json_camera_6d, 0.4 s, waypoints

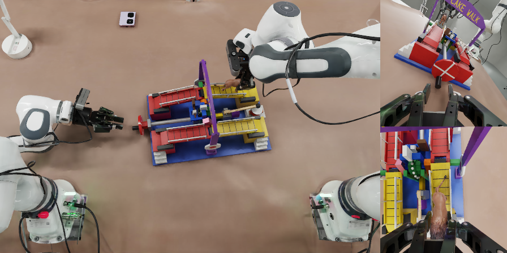R 184 -162 981, -18 40 90, -14 -91 38, 33. L -278 -10 1039, 94 20 29, 11 61 -78, 38. Camera 1027, -1 -35 -94
{"right": {"position": [0.184, -0.162, 0.981], "rotation": [-0.975, 0.054, -0.217, -0.136, -0.914, 0.383], "gripper": 0.033}, "left": {"position": [-0.278, -0.010, 1.039], "rotation": [0.331, -0.766, -0.551, 0.112, 0.612, -0.783], "gripper": 0.038}}

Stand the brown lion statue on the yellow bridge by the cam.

{"right": {"position": [0.181, -0.158, 0.994], "rotation": [-0.976, 0.055, -0.212, -0.135, -0.914, 0.383], "gripper": 0.000}, "left": {"position": [-0.278, -0.010, 1.039], "rotation": [0.331, -0.766, -0.551, 0.111, 0.612, -0.783], "gripper": 0.038}}
